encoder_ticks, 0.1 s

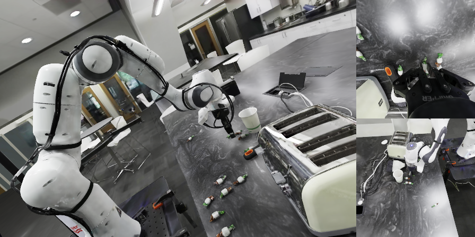R joints 9 37 7 -111 -10 149 49, 599 177 55, 2 -1 -100, 44 90 0, 20. Camera 309 -533 512, 13 94 -31, 84 -27 -47
2156,2466,2130,787,1935,3739,2600,20

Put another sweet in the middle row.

2093,2359,2151,641,1944,3768,2509,0
